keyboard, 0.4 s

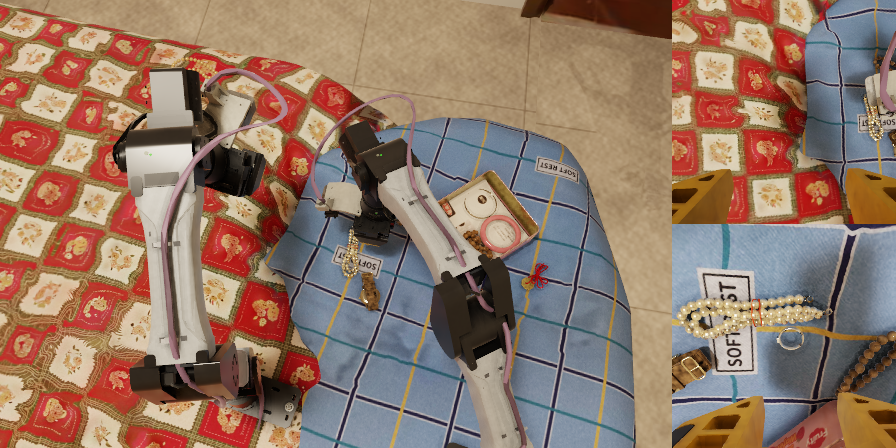R 69 981 414, -1 100 3, 21 -3 98, 38. L -153 747 411, 17 88 45, 94 -1 -34, 58. Camera 1070, 0 92 39, 100 0 0

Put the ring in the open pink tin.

R> a3 f25 q2 L> x1
